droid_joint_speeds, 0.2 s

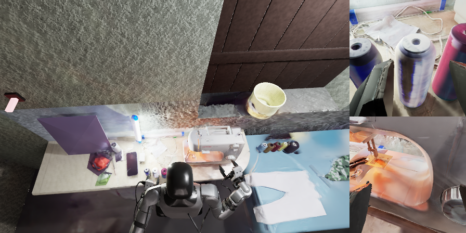R joints 15 -16 -71 -39 23 48 80, 170 -280 205, 89 38 -26, 38 -92 -4, 80. L joints 65 30 -5 -34 -13 -29 -3, 120 157 106, 94 -22 -26, -23 -97 0, 50. Camera -91 40 1217, 50 -1 -86, 0 -100 1

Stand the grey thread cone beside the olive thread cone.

[0.00, 0.00, 0.00, 0.00, 0.00, 0.00, 0.00, 0.00, 0.82, 0.12, 0.25, -0.38, -0.12, -0.39, -0.07, 0.21]
